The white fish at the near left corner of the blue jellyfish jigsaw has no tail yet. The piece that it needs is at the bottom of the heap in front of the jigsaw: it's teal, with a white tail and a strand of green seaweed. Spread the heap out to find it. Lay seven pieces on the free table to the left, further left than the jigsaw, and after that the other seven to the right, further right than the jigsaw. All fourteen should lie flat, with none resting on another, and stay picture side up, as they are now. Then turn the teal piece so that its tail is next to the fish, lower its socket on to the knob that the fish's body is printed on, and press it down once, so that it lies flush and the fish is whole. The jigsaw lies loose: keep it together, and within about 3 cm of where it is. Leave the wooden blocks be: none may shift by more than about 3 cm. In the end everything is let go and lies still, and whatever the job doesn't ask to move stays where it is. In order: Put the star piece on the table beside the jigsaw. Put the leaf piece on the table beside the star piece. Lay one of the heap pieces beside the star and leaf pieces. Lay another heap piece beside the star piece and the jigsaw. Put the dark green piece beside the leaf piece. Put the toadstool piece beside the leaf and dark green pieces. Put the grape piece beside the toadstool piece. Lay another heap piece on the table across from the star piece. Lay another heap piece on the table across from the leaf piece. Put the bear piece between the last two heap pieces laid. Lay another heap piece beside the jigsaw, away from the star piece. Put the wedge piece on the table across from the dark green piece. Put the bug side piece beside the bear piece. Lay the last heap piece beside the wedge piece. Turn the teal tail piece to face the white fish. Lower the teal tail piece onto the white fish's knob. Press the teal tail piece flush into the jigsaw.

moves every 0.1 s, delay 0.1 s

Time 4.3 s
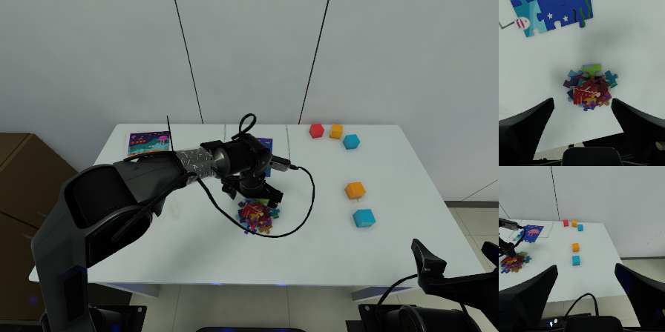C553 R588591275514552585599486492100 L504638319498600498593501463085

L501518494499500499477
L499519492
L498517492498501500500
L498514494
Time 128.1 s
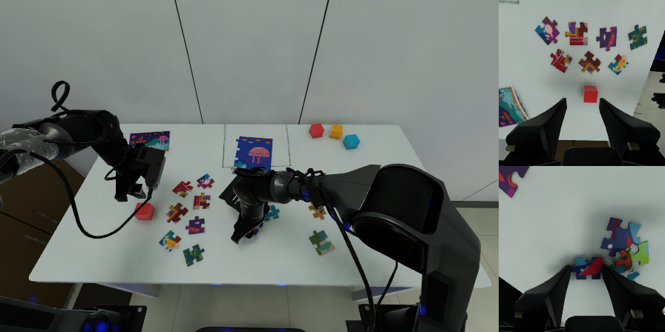C553 R507650304501600498555501584055 L433624325498600499501500400056

R530485480501494502500
R531489480501495502500
R529491481502495503500
R530493481502496503500
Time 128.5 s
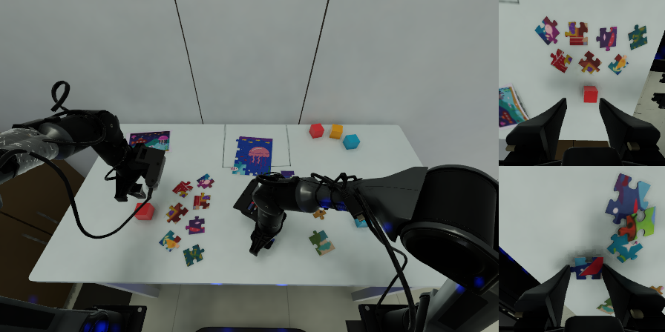C553 R518647296502600497550502587055 L433624325498600499501500400056

R531494480502495503500
R529495482502496502500
R525500485502496502500
R519503489502496502500
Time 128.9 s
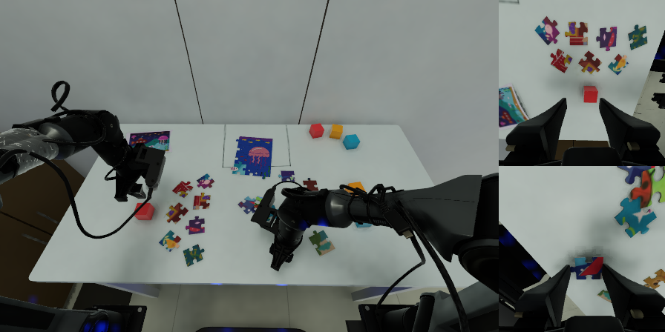C553 R528647289502600497546502589055 L433624325498600499501500400056

R516505491502496503500
R512504494502496503500
R510502495502497502500
R507500497502498502500
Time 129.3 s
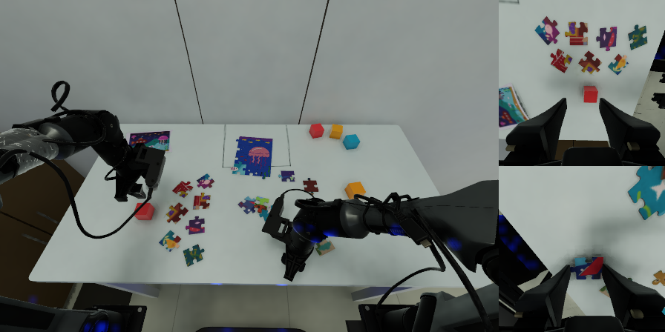C553 R534650285501600497542502591055 L433624325498600499501500400056

R505499498502498502500
R503501500502499502500
R501503501
R501504502
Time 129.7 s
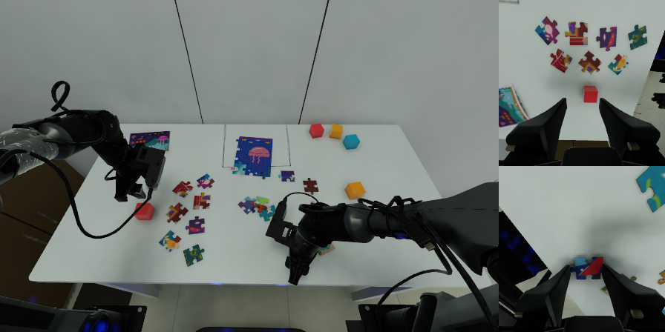C553 R535652284501600497541502591055 L433624325498600499501500400056

R501505501
R502503501
R502501501
R502501500
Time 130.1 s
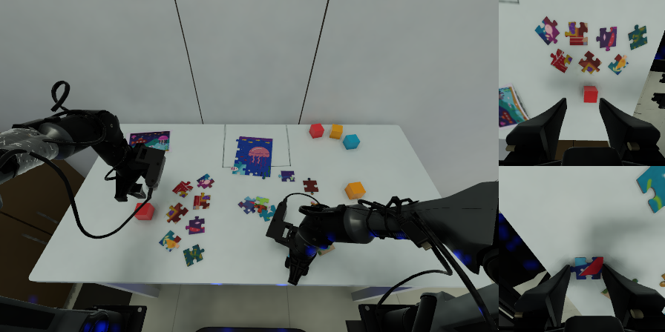C553 R535652284500600498541502591055 L433624325498600499501500400056

R502501500
R502501501
R502501500
R502501500
R502501501
R501494501500499501514
R501487502500499501512
R493478515500498501506
R484470528499497501500
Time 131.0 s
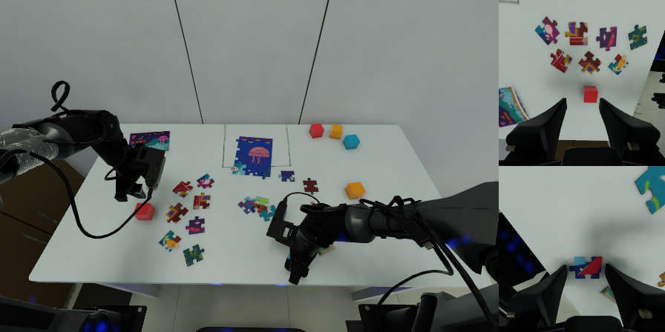C553 R535651286500600498540502592066 L433624325498600499501500400056

R477474537499496501500
R476483538499496501500
R482492529498496500500
R483496529498497500500
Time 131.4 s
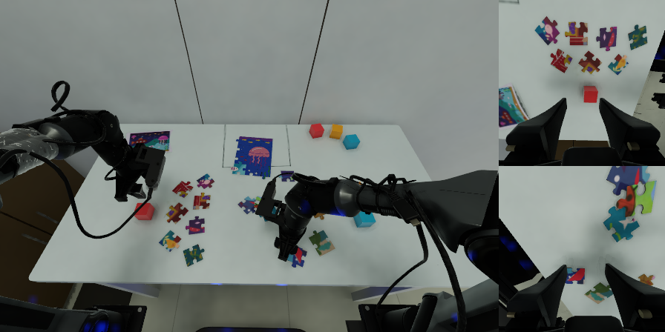C553 R526645298498600498537503593066 L433624325498600499501500400056

R481497531498497500500
R483497529498497500500
R482497531499497501500
R482498530499497501500
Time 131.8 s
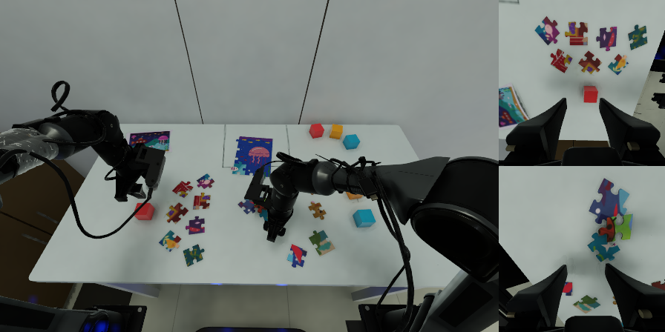C553 R521646309498600496534505594066 L433624325498600499501500400056

R483498528499497501500
R489497518
R491496515498498500500
R491497514498498500500
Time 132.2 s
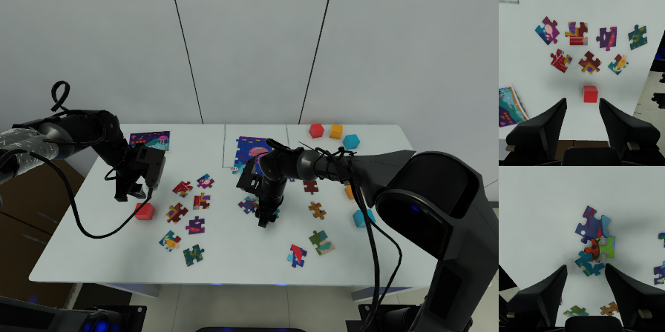C553 R516647316498600495532506595066 L433624325498600499501500400056

R491497514498497501500
R493496512
R494496509
R495495508
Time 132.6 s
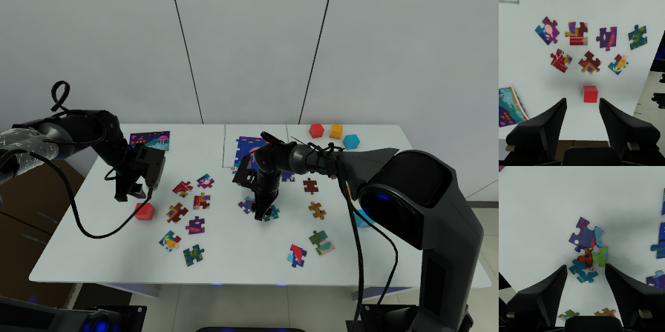C553 R513648321497600493529507595066 L433624325498600499501500400056

R495495508499498501500
R495495508
R495495508
R496495505
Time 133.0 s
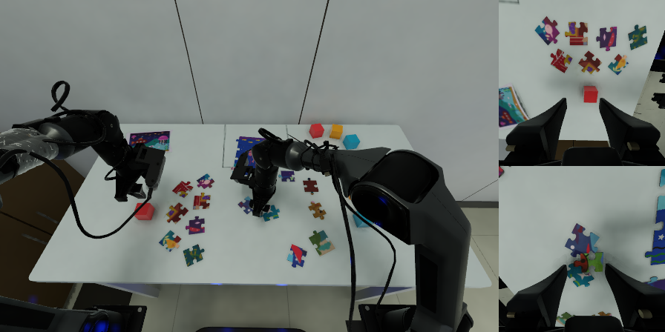C553 R512648323497600492528508596066 L433624325498600499501500400056

R498495502
R499494501
R499494501
R499494501
R500494500
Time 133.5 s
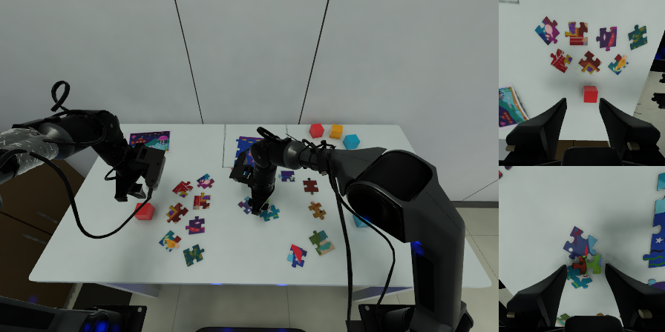C553 R511648324497600492528508596066 L433624325498600499501500400056

R500495500
R500495501
R499496501
R499496501
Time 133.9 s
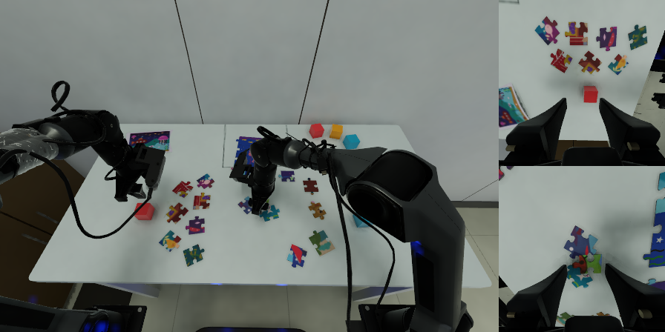C553 R511648323497600491528509596066 L433624325498600500501500400056

R499497501
R499497501
hold
hold
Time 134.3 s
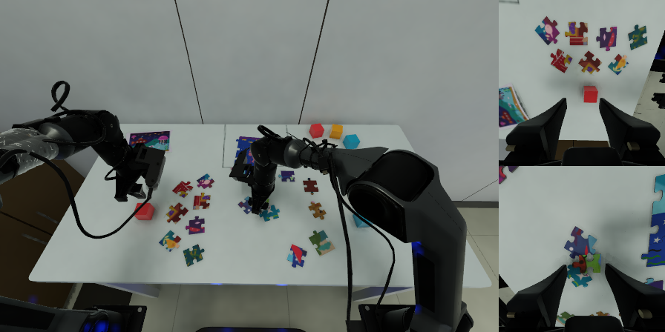C553 R511647324497600492528509596066 L433624325498600500501500400056

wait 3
R501504500
R501508499
R501510499
R502513499
R502515499
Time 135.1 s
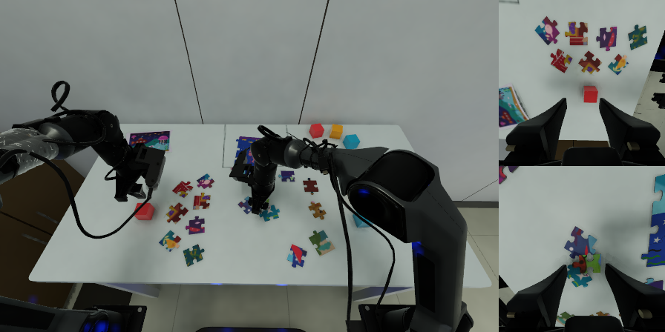C553 R511647324497600492527509596066 L433624325498600500501500400056

R502516499
R502516498
R502514498
R502511498
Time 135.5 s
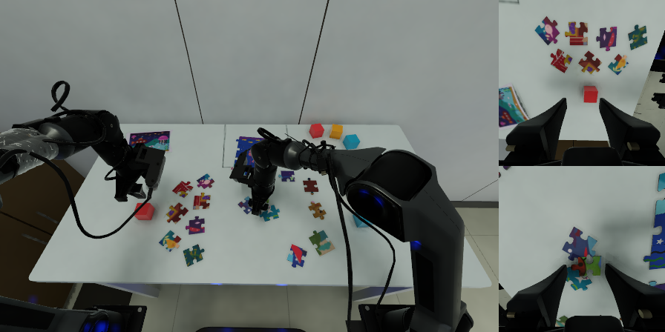C553 R511650324496600492527508596066 L433624325498600500501500400056

R502510498
R502509498
R503509498
R502508498
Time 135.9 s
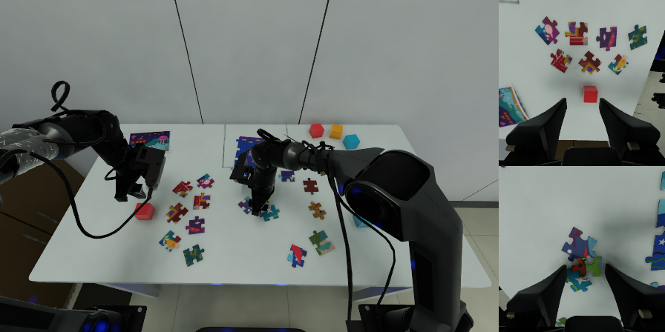C553 R511651324497600492527509596066 L433624325498600500501500400056

R501505499
hold
hold
hold
R500501500500500500485
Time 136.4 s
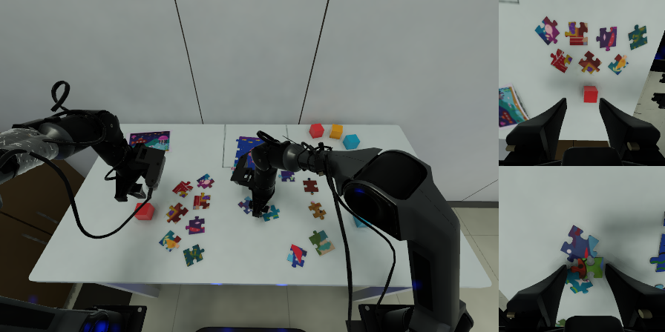C553 R512652323497600492527509596066 L433624325498600500501500400056

R500501500500500500485
R500501499500500500492
hold
hold
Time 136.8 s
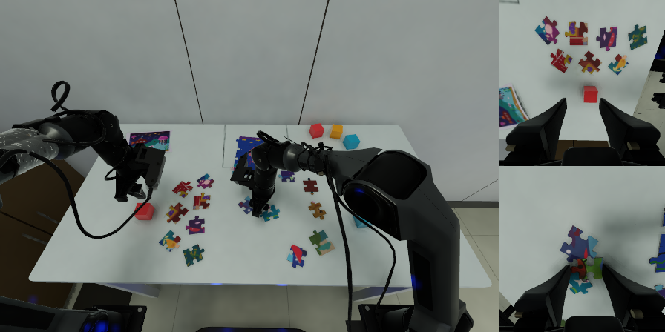C553 R512652324497600492528509596054 L433624325498600500501500400056

hold
R500500499500500500507
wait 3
R500498499
R501495499
R501492500
R502489500
R515483504500506499500
R527478508502511499500
R527479510502511499500
R532485513503512499500
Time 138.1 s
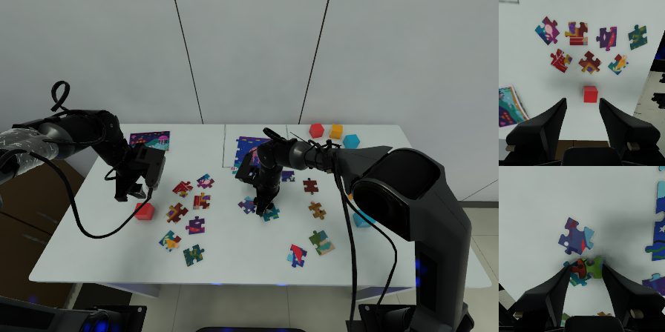C553 R516649324497600492533509594054 L433624325498600500501500400056

R534490514503511499500
R535492514503510498500
R530496515504510499500
R523499514505509499500
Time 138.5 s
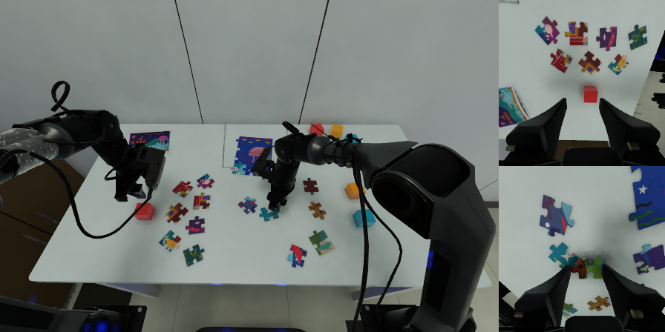C553 R527648326498600492544509589054 L433624325498600500501500400056

R519501513505508499500
R515501512505507499500
R513499511504506500500
R511498510504505500500
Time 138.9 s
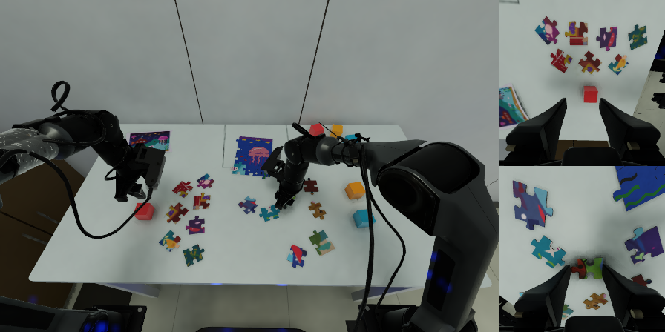C553 R533651328498600494552506585054 L433624325498600500501500400056

R508496509504504500500
R505497508503502500500
R503499508503501500500
R503501508
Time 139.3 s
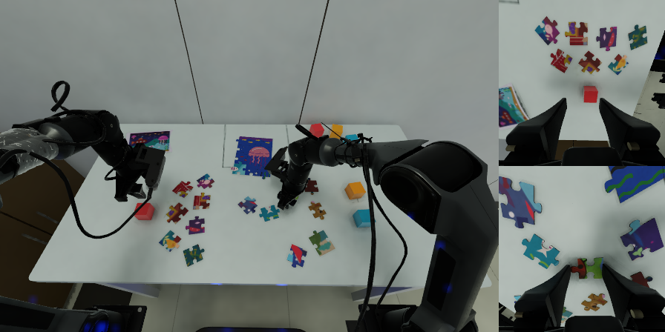C553 R535652328498600495555505584054 L433624325498600500501500400056

R503501507
R503501506
R503501505
R503501505
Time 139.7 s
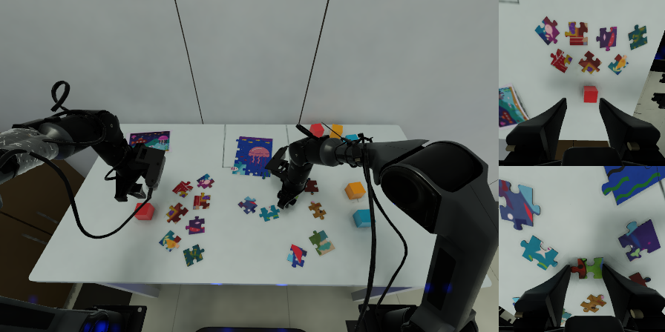C553 R534652329497600496555505584054 L433624325498600500501500400056

R503501505
R503501505
R503500505
R503500505
R503501505
R502495504501500499514
R501489503501500499510
R487482501501503499500
R472476499501506500500
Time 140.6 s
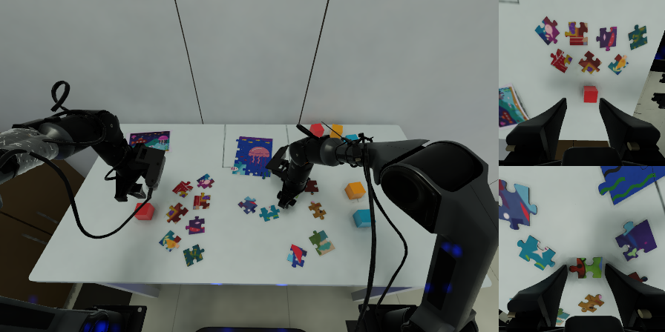C553 R535652330498600497556503583065 L433624325498600500501500400056

R468475498501507500500
R461481495500506500500
R458487494500506500500
R460491494499505499500
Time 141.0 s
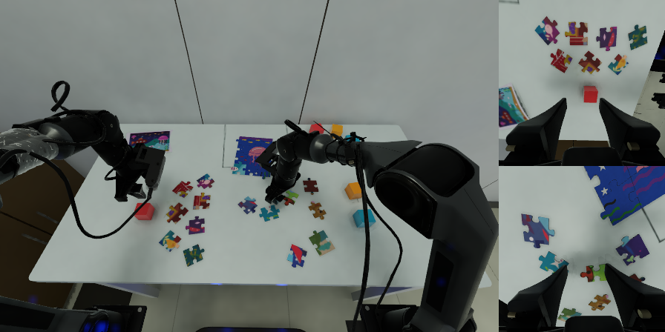C553 R524647331498600499562502578065 L433624325498600500501500400056

R459495493499505499500
R460496493499505499500
R462496493500505499500
R473495494500503499500
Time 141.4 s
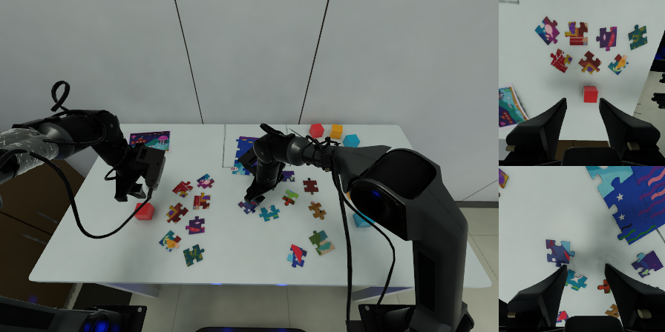C553 R511647330498600499567502575065 L433624325498600500501500400056

R478496495500504500500
R480496496500504500500
R480496496500504499500
R482495495500503499500
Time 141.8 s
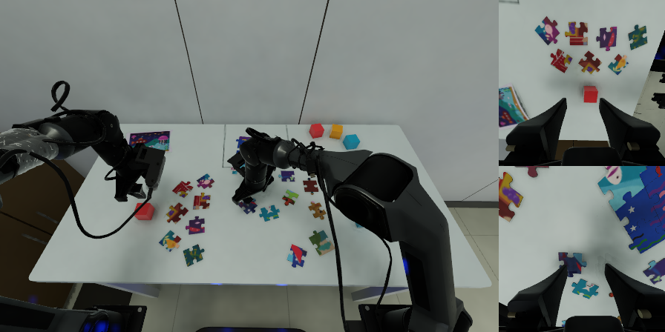C553 R505648329498600499570502571065 L433624325498600500501500400056

R485495495500503499500
R487495495
R488495496500502500500
R488494496500502500500
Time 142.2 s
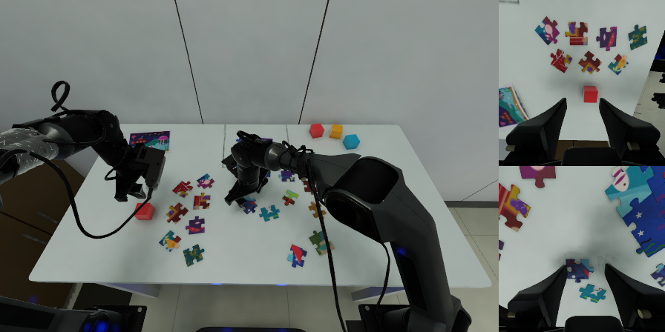C553 R501649329499600500573501569065 L433624325498600500501500400056

R488494496500502500500
R490494496
R493494496
R495493496
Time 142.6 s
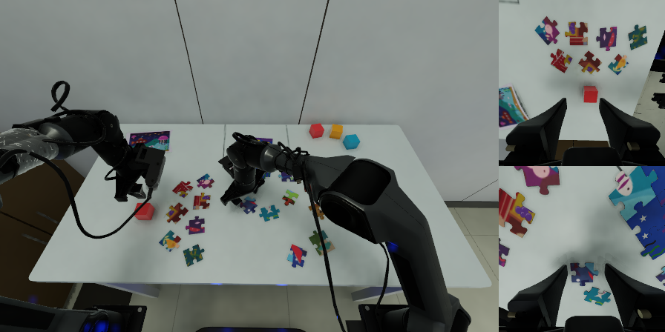C553 R499649329498600500574501567065 L433624325498600500501500400056

R496493496
R496493496
R497494497
R498495499
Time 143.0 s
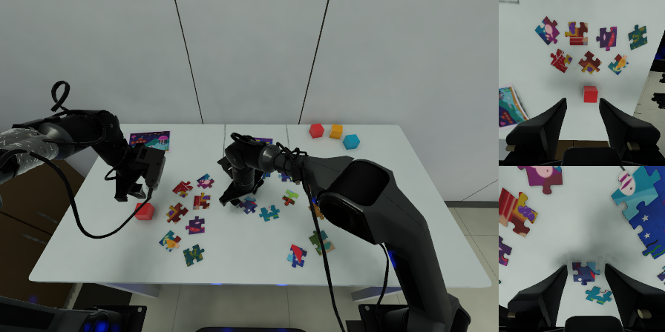C553 R498649328499600499574501567065 L433624325498600500501500400056

R499496500
R500497500
R500497500
R500497500
R500498500
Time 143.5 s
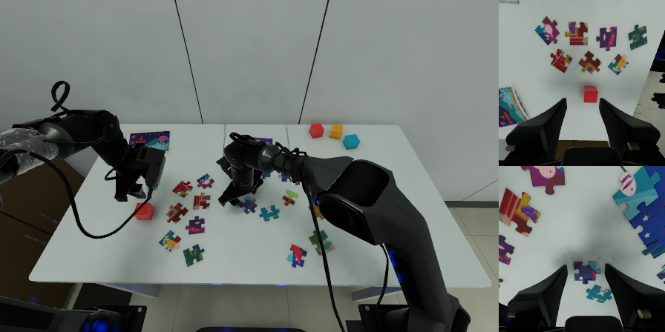C553 R498648328499600500574501568065 L433624325498600500501500400056

hold
hold
hold
hold
R500505500499500499489
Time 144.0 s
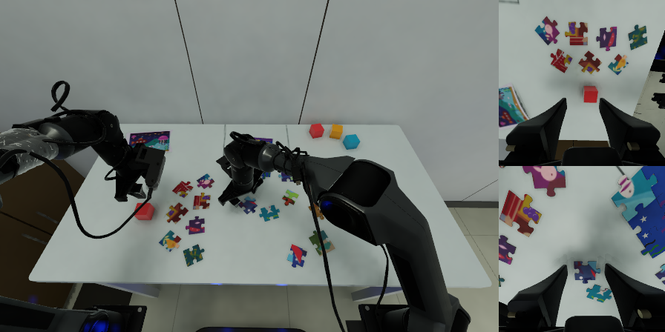C553 R498647328499600500574501567065 L433624325498600500501500400056

R500508500499500499489
R500511500499500499494
R499513500
R499515500
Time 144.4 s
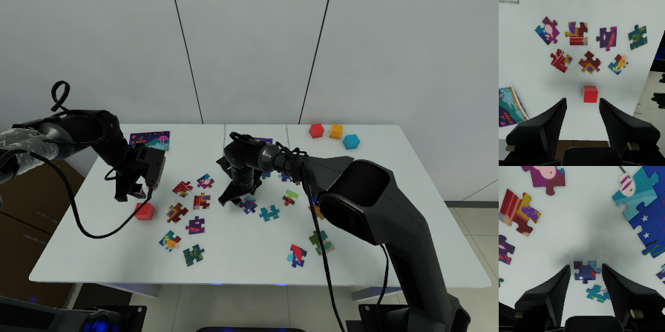C553 R498649328499600499574501568054 L433624325498600500501500400056

R499515500
R499513500
R499511500
R499509500
